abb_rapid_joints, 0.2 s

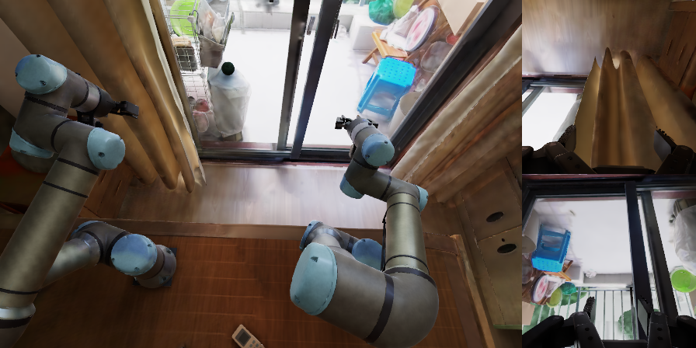R joints 66 -117 144 -172 -73 -12, 472 -339 300, 83 -4 -55, 4 100 -1, 51. L joints 72 -126 112 -103 -83 -15, 377 409 406, 45 -1 -89, 2 100 0, 87. Camera -176 -17 1057, 48 -1 -88, 2 -100 2
T_ROB_R: MoveAbsJ [65.7,-117.0,143.8,-171.6,-72.6,-12.2], vmax, fine, tool0;
T_ROB_R: g_MoveTo 51.4;
T_ROB_L: MoveAbsJ [71.6,-125.8,112.5,-103.5,-83.1,-14.9], vmax, fine, tool0;
T_ROB_L: g_MoveTo 87.0;

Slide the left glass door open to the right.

T_ROB_R: MoveAbsJ [70.8,-105.6,147.2,-192.9,-76.4,-7.6], vmax, fine, tool0;
T_ROB_R: g_MoveTo 49.7;
